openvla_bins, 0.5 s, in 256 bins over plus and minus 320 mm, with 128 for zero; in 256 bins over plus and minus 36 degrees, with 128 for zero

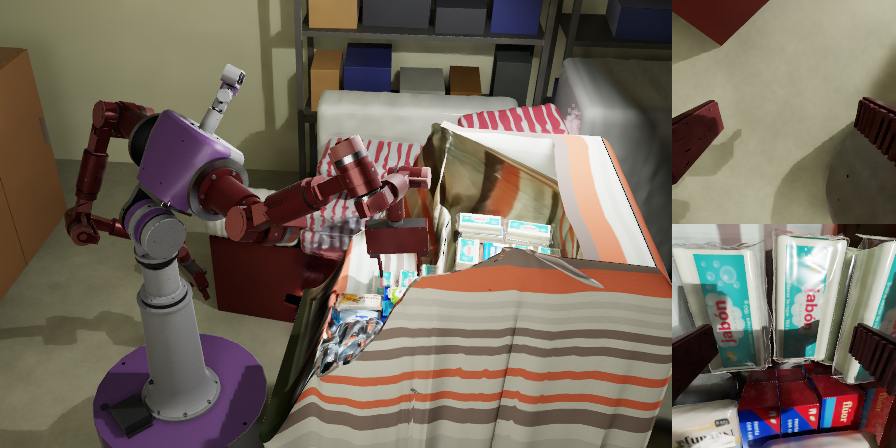R 173 129 1954, 11 83 55, 99 -4 -15, 92. L -521 254 2768, 19 72 67, 62 45 -65, 92. Base. Head -43 35. Camera 1156, 0 -83 -56

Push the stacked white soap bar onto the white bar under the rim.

115 102 112 128 127 129 255 128 128 128 128 128 128 255 128 128 128 128 128
